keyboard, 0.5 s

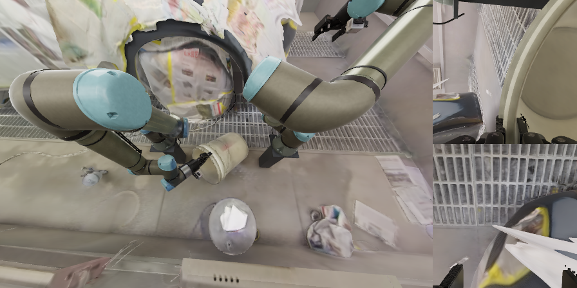R 502 321 704, 2 88 48, -100 0 5, 88. L -63 751 280, 68 33 65, -26 94 -21, 12. Camera 1147, -2 90 43, 100 2 0

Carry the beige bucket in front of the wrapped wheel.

L> a19 f13 s16 i2 l2 x12
